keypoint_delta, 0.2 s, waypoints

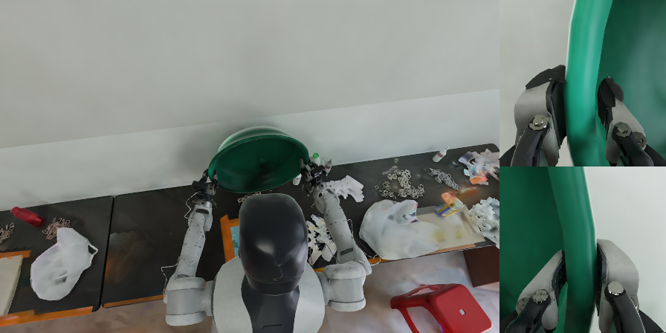R 249 1103 756, -44 -38 81, 88 -2 47, 19. L -206 1104 686, 20 -37 91, 98 3 -21, 21. Camera 1400, -2 84 54, 100 2 0

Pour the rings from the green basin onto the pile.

R499500499516499508482500490 L500500500480499504521501495
